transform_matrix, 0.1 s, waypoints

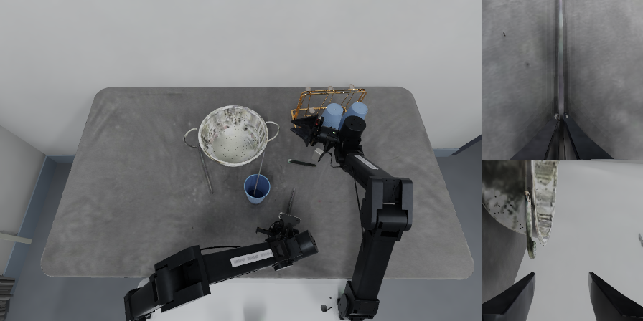R 546 -168 151, 39 92 -6, -2 8 100, 43. L 230 -132 11, 55 -18 -81, -31 -95 0, 3. Camera 65 6 870, 44 1 -90, 0 -100 -1
right matrix: -0.920 -0.020 0.391 0.546 0.389 0.075 0.918 -0.168 -0.047 0.997 -0.062 0.151; gripper: 0.043
left matrix: 0.775 -0.312 0.550 0.230 -0.252 -0.950 -0.185 -0.132 0.580 0.005 -0.815 0.011; gripper: 0.003

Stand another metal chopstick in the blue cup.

right matrix: -0.919 -0.023 0.394 0.546 0.392 0.072 0.917 -0.168 -0.049 0.997 -0.058 0.150; gripper: 0.042
left matrix: 0.746 -0.373 0.552 0.236 -0.342 -0.925 -0.163 -0.107 0.572 -0.067 -0.818 0.049; gripper: 0.000
